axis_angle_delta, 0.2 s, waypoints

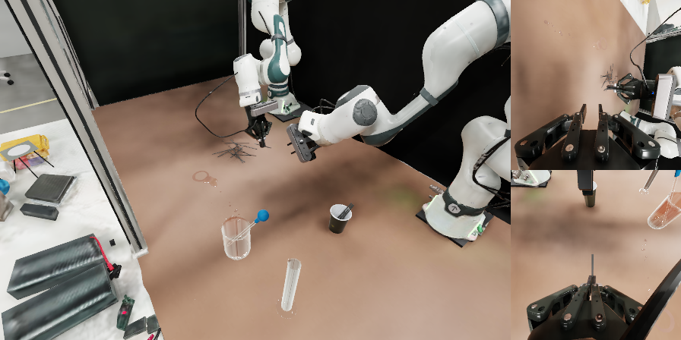R 400 -99 147, 0 41 -91, 100 5 2, 3. L 382 72 224, 1 -70 -72, 1 -72 70, 29. Camera 924 659 789, -41 -64 -65, -84 54 0

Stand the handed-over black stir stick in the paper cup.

right position: -0.8 2.2 0.7; rotation: 0.99 0.07 -0.14 3.4; gripper: 0.0
left position: 0.2 -1.2 -0.6; rotation: -0.97 -0.24 -0.10 0.8; gripper: 2.9
